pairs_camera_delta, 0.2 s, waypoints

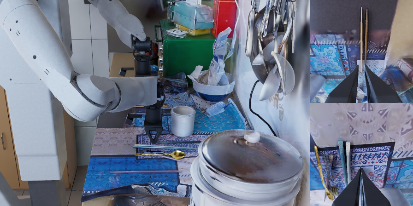R -5 142 1599, 0 91 41, 6 -41 91, 3. L -48 -56 1864, 0 91 42, -2 -42 91, 15. Camera 809, 0 -91 -42

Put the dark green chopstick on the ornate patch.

R: position x=+0 y=-3 z=+3 rotation rx=+0.7 ry=+0.0 rz=+0.0 grip=+15 | L: position x=-3 y=+13 z=-26 rotation rx=+0.2 ry=+0.8 rz=+0.2 grip=-1
